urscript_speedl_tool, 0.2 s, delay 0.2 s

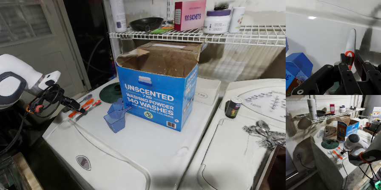R -330 413 518, 52 83 18, -75 35 57, 16. Camera 453, -4 55 83, 100 8 0

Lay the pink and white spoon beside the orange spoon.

speedl(in_tool([0.004, 0.000, 0.005, 0.02, 0.01, 0.00]), a=5)
rq_move(254)
